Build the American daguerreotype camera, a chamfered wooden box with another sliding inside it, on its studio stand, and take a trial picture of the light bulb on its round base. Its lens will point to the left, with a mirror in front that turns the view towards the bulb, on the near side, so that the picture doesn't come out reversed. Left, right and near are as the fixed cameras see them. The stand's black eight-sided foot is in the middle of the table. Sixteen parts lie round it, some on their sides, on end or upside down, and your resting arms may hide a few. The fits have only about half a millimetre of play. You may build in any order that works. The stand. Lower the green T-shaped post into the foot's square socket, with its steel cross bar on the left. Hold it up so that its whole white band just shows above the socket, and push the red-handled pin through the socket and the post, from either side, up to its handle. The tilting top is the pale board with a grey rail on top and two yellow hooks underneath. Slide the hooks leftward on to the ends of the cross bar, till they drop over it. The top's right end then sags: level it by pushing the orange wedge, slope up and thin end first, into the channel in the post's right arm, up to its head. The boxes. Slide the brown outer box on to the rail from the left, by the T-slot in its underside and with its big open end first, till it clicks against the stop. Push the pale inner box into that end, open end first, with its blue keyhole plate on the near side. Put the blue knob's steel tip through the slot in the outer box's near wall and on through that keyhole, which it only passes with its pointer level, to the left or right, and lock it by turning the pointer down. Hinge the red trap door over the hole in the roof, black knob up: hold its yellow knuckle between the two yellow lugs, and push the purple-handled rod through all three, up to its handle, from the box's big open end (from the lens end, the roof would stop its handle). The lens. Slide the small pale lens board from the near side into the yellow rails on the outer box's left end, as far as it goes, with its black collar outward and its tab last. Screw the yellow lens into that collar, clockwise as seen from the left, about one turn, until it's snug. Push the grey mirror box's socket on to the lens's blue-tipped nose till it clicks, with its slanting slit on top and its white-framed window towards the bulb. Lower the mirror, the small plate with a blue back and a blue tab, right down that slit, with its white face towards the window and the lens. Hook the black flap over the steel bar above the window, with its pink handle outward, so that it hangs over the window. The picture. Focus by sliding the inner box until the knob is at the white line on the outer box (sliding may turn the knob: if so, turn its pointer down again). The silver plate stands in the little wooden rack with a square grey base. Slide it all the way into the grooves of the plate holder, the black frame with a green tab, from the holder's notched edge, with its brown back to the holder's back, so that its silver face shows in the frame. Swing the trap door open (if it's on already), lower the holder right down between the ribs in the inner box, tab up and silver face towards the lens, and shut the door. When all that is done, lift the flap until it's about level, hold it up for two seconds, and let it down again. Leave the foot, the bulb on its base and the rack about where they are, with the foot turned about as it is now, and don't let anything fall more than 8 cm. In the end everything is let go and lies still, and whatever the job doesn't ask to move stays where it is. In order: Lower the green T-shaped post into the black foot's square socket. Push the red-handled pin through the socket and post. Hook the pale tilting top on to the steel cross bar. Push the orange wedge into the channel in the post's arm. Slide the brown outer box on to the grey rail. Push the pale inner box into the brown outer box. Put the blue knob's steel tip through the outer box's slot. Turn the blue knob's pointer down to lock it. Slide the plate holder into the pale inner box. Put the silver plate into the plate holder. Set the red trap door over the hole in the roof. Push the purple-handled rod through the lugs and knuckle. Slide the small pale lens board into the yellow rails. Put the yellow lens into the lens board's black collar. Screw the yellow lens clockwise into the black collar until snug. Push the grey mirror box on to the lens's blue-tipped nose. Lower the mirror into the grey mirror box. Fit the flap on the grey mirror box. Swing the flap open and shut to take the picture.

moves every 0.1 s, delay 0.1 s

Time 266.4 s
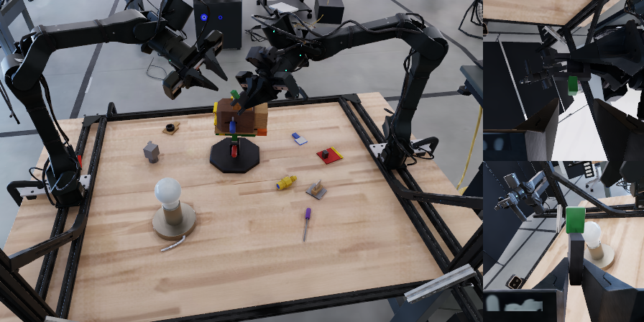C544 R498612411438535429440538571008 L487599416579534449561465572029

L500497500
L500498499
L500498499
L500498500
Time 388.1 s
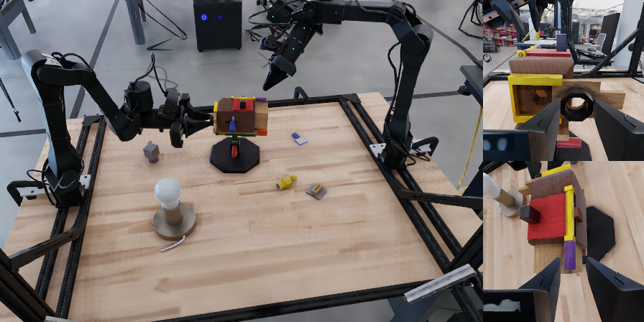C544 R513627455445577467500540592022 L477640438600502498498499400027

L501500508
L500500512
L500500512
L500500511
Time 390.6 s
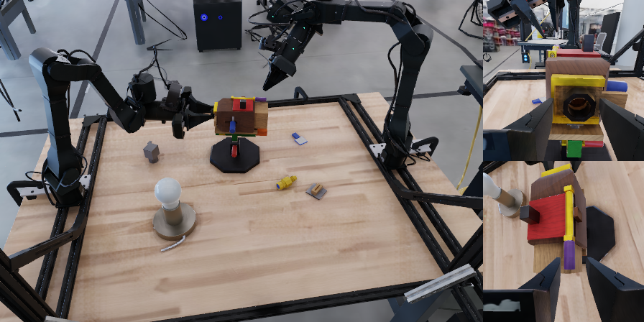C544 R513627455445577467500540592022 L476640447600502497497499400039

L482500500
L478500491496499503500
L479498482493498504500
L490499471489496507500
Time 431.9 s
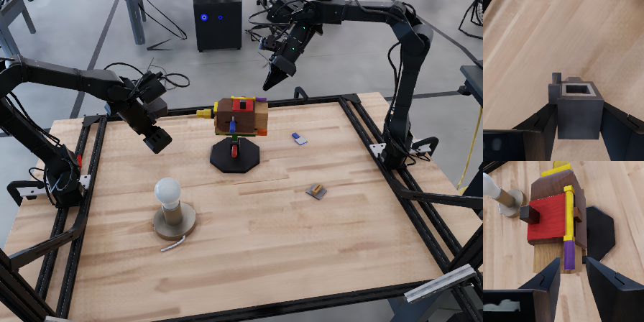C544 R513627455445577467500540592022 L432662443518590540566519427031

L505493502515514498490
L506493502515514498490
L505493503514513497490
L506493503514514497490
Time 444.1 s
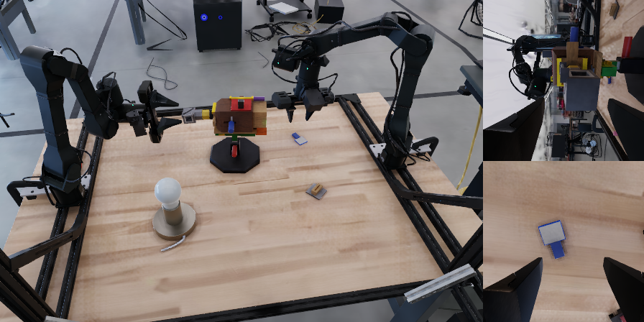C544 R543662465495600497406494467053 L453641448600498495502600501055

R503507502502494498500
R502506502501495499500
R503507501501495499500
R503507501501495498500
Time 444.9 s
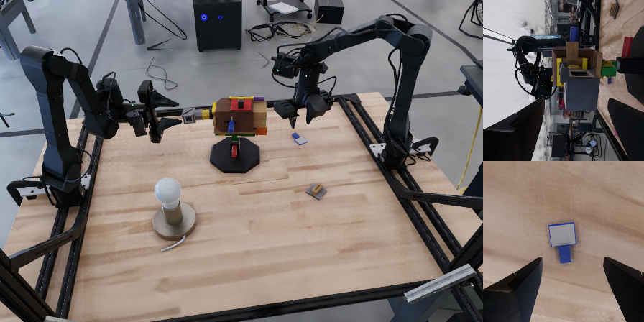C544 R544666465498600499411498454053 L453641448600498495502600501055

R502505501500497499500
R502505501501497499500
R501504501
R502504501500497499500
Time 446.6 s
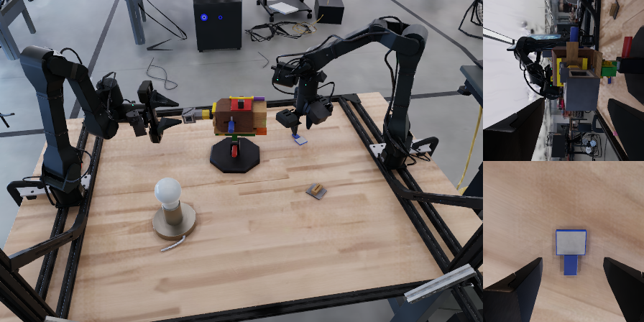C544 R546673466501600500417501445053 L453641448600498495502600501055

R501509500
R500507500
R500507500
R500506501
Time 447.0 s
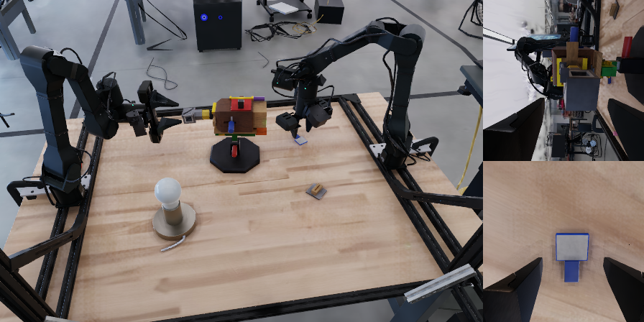C544 R546676466501600500417501445053 L453641448600498495502600501055

R500505500
R500505500
R500505501
R500505500
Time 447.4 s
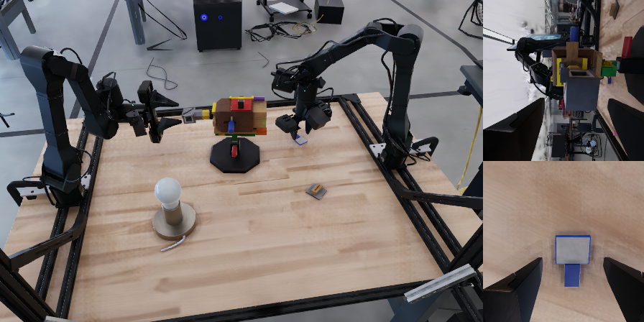C544 R546678466501600500417501445053 L453641448600498495502600501055

R499505500
R499505500
R500505500
R500505500
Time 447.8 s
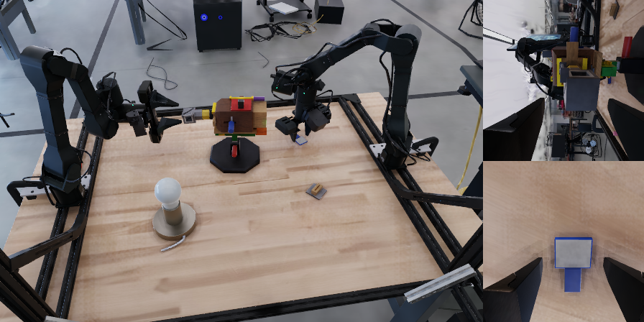C544 R546680466501600500417501445053 L453641448600498495502600501055

R501505500
R500504500500500500460
R500504500500500500460
R500503500500500500460
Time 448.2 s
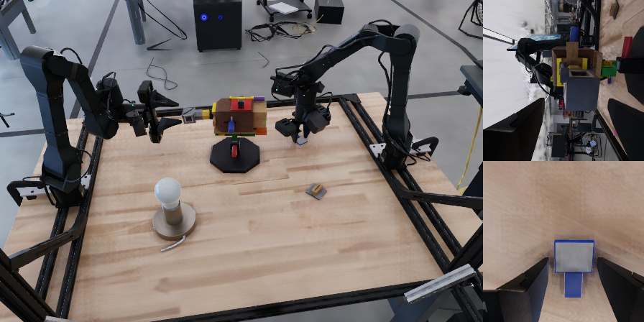C544 R546681466501600500417501445033 L453641448600498495502600501055

R501501500500501500468
R501501500500500500468
R500502500500500500468
hold
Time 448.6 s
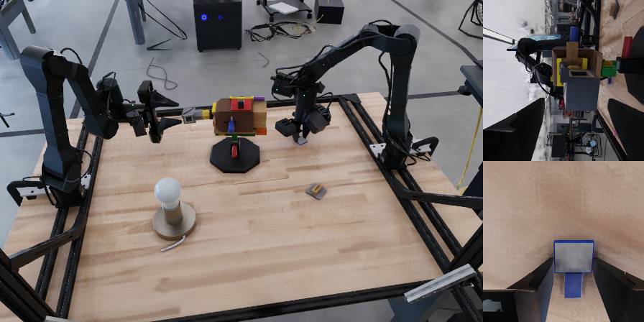C544 R546681466500600500417500445033 L453641448600498495502600501055

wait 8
R501496500 L497498496497499501500
R501491499 L493497492494498502500
R500487498 L493496490491497502500
R499485496502499501490 L494497491491496501500
R498485495502499501490 L494496491491496501500
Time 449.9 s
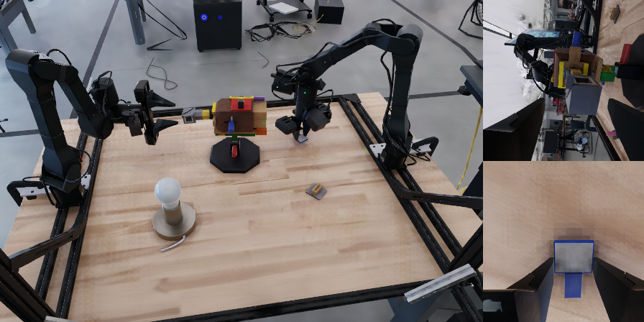C544 R546678465500600501417501444033 L451640446600499498500600493055

R499486494502499501490 L494496490491496501500
R498492497 L497499494494498501500
R498494494502498502490 L499499496495499501500
R498493491504498502490 L499498496495498500500
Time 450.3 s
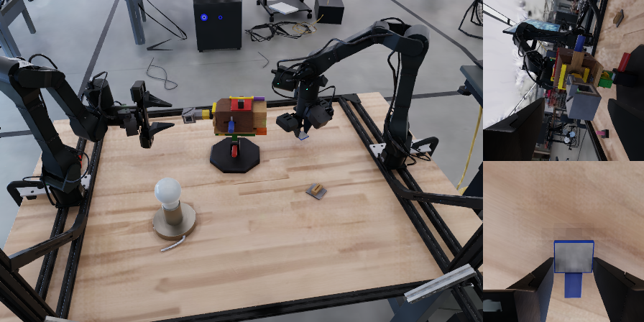C544 R545674463499600503418501443033 L449638443600501502500599483055

R497492488505497503490 L499498495494497501500
R497493488504498503490 L499498495494497501500
R497492488504497503490 L499498495494498501500
R497492488504497502490 L499498495494498500500
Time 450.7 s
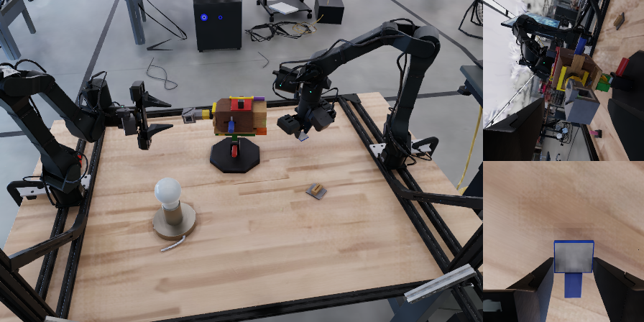C544 R544670458494599509420501440033 L449637440600502505499597475055

R498494491504498502490 L499498496495498500500
R498494491504498502490 L499498496496498500472
R498494489504498502490 L500499496495498501472
R497493488504498503490 L500499495495498501482
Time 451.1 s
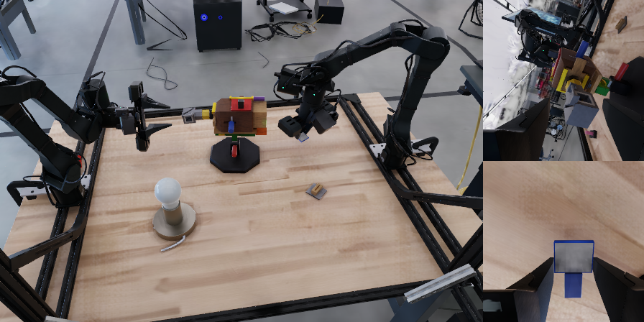C544 R543668455492599514422503437033 L448637439600503508499595469038

R498493487504497503490 L501499496494498501500
R497493487504497503490 L500499496494498501500
R497494488505497503490 L500498496494498501500
R497493488504498503490 L500499495495498501500
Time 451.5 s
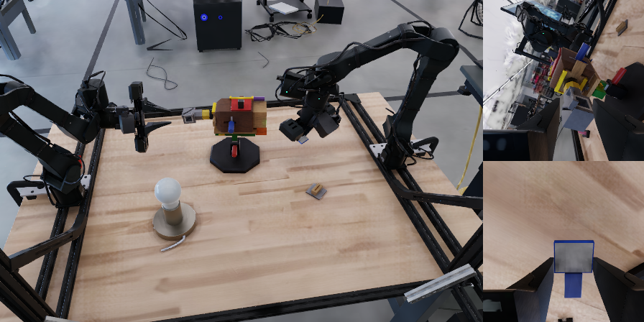C544 R542665449487597520425503434033 L449636437599505510499592462028

R497493488504498502490 L501499496495497500500
R497492488504497503490 L501499496494498500500
R497493488505497503490 L501499496494498501500
R498493488505497503490 L501499496494498501500
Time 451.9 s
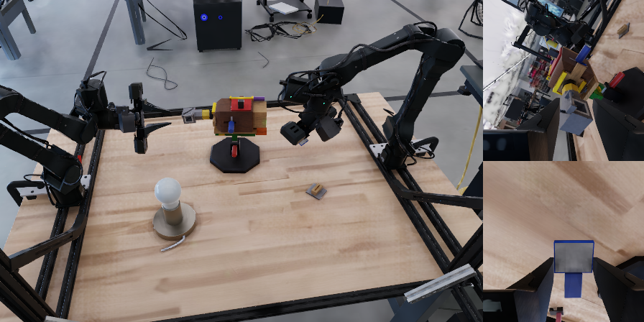C544 R541663445483595525427505431033 L449636435599507512500589455028

R497492487504498503490 L502498496495498501500
R497493487504498502490 L501498497495498500500
R497493488504497503490 L501498497495497500500
R498495493503498502490 L501499498497498500500
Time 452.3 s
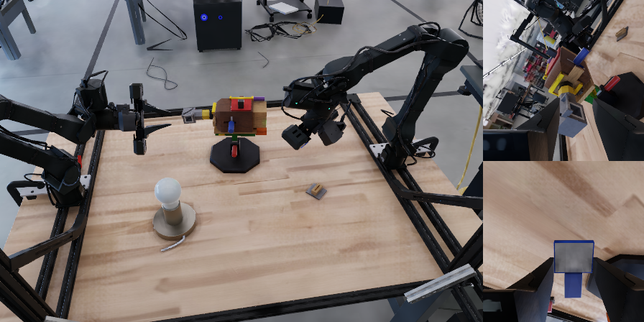C544 R540660440478593530430506429033 L449635434599509514500586449028

R499496493503498502490 L501500498497498501500
R498494490503498502490 L501498497496498501500
R497492487504497503490 L502499496494498501500
R496491487504498503490 L502499497494498500500
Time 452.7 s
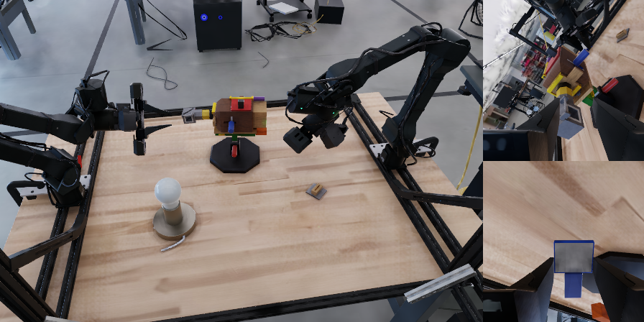C544 R539658435474590534433508427033 L450635433598511517500582443028

R496492487505498503490 L502498497495498500500
R497493487504497503490 L503498496495498501500
R497493488504497503490 L503498496494498501500
R498496493503498501490 L501500498496499500500
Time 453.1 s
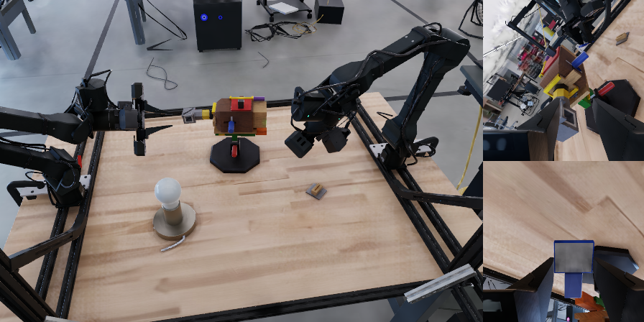C544 R538655431469587538435510425033 L451634431597513518501578438028

R498495492503499502490 L501499498497499500500
R498494490504498502490 L502499497496498501500
R497492487504497503490 L503499496495498501500
R497492488504497503490 L503499497494497500500
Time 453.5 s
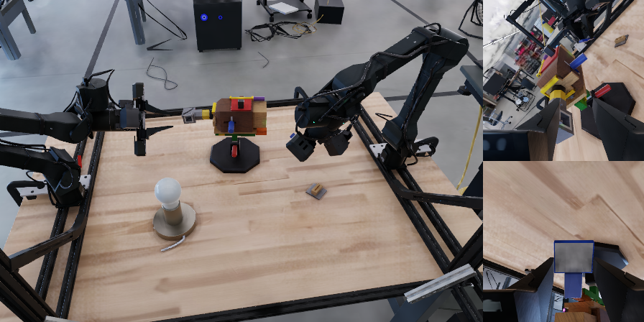C544 R537653427466584541437512423033 L452634430597515520502575434028

R497493487504497503490 L503499498495498500500
R496493487504497503490 L503498497495498501500
R496492488504498503490 L503497498495498501500
R497491487505497503490 L503499496494498501500
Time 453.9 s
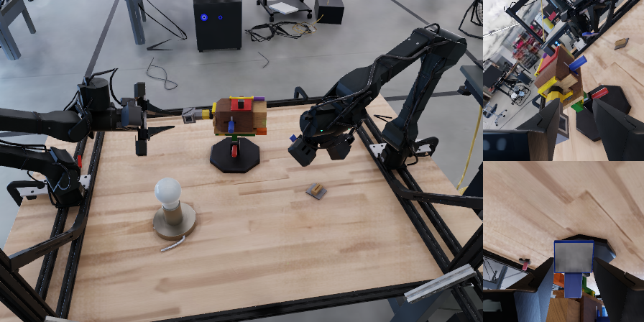C544 R536649422460580545440514421033 L453634429596518521503569428028

R497492487505497503490 L503499497494497500500
R497493487504497503490 L504498496494498500500
R497493488504498503490 L504499497494498501500
R497493487505498502490 L504499497494498501500
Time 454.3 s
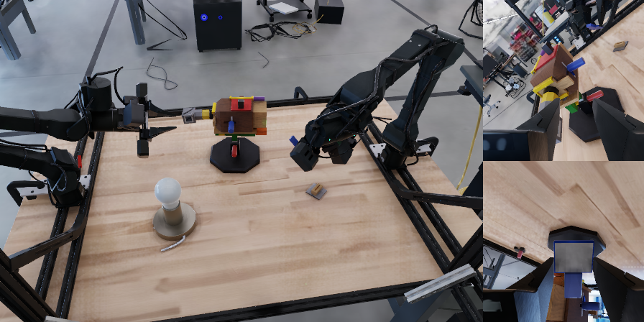C544 R535647417455576547443516420033 L454633427595520523505564423028

R497492487505497502490 L504499497494497501500
R497493489504497502490 L503499498495498501500
R498494490503498503490 L506498496492497501500
R497494488503498503490 L510498493488495501500
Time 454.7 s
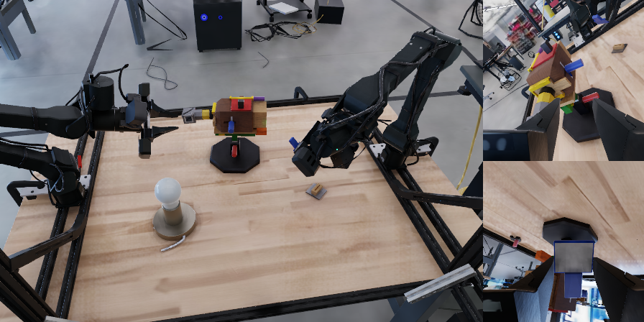C544 R533644412451571551445520419033 L456633426594523523506557418028

R497493489503498503490 L510497493488495501500
R498496494 L510498495488495501500
L511499494487496502500
L511498493487495502500
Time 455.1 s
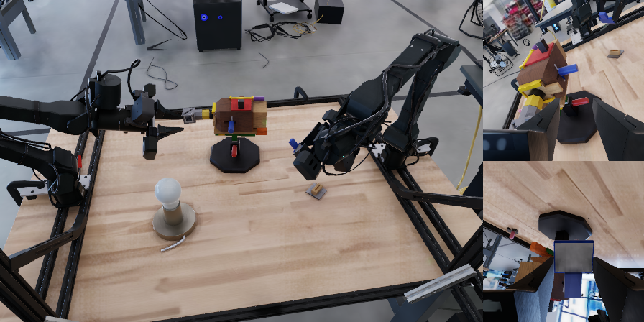C544 R533642409448568551446521418033 L460632423592529526511544411028

L512498494488495501500
L513499494488495501500
L513498494487495501500
L508499497492497501500
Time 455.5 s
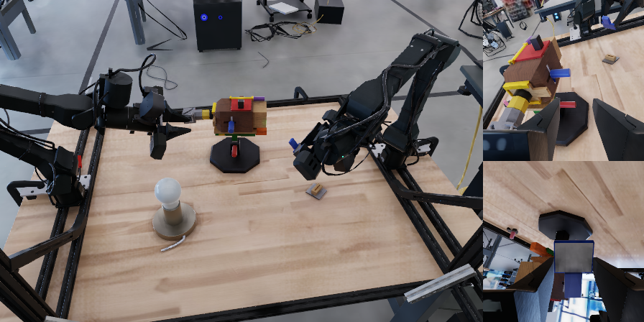C544 R533642409448568551446521418033 L465631420589536527518526405028

L509499497493497501500
L511499496491497502500
L514498494488496502500
L509500497491497501500
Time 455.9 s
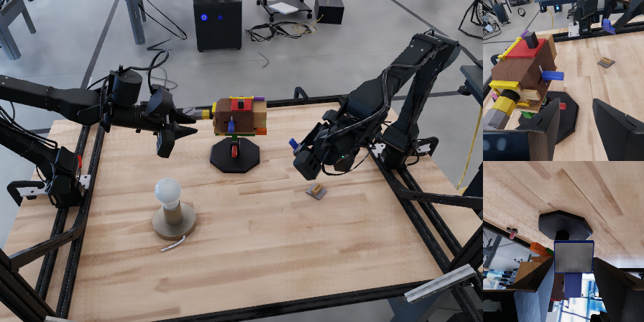C544 R533642409448568551446521418033 L470631418587541526521515403028

L509500496493497501500
L512500497491496501500
L515499495489496501500
L511499497491497501500
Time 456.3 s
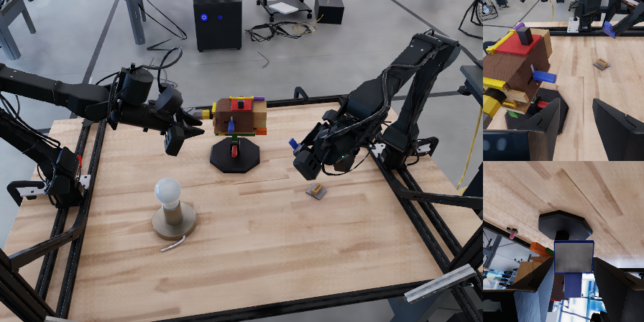C544 R533642409448568551446521418033 L474631417586545525527503404028

L511500497492497502500
L513499497491497502500
L514499496490496501500
L514499496490496501500
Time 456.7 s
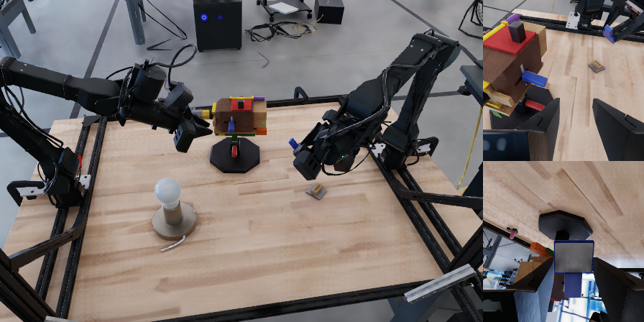C544 R533642409448568552446521418033 L479631415583550523531492405028

L514500497491497501500
L514499497491497501500
L514500496491497501500
L514499496491497501500
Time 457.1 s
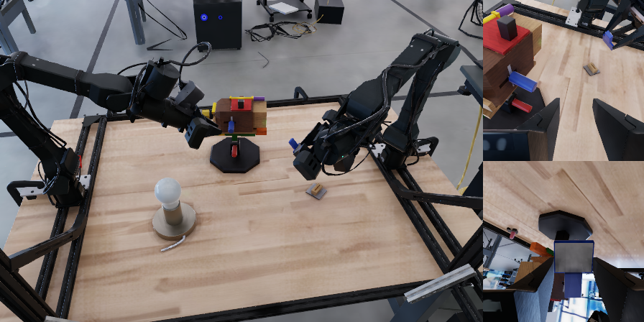C544 R533642409448568552446521418033 L485630414582554521536481409028

L510499498494498501500
L510500498494498501500
L513500498493497501500
L515500497492497501500
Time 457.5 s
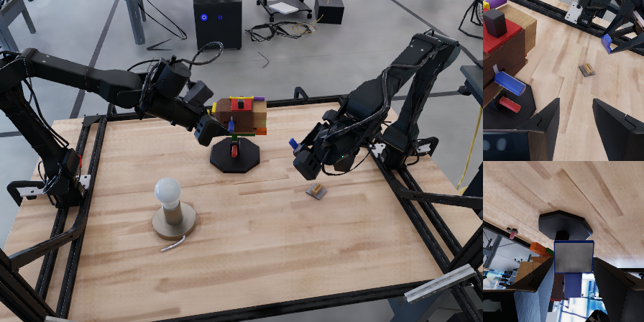C544 R533642409448568552446521418033 L489631413580557519540473412028

L515500497492497501500
L512500497493498501500
L512499497493498501500
L513500498492497501500
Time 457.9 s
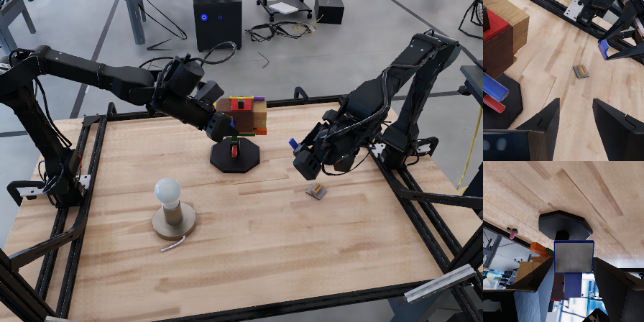C544 R533642409448568552446521418033 L495631412579560516543465417028

L515499498492497500500
L515500498493497501500
L515500498493498501500
L508500499495498501500
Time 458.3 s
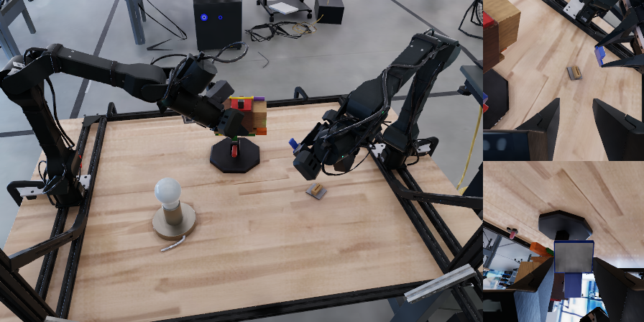C544 R533642409448568552446521418033 L500631411577562513547458422028

L509500498495499501500
L512500498494498501500
L515500499493497501500
L515501499493497501500
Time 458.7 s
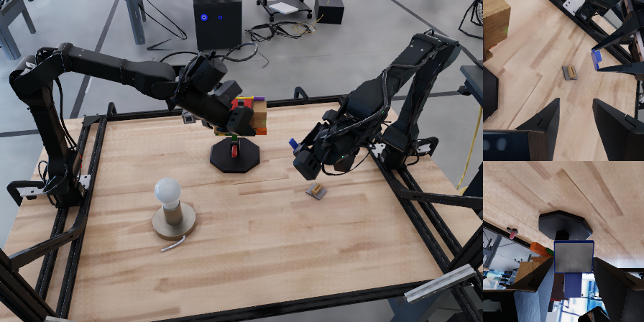C544 R533642409448568552446521418033 L505631411576564510550452428028

L515501499494498501500
L512500499494498500500
L512500499495498500500
L513500500495498501500
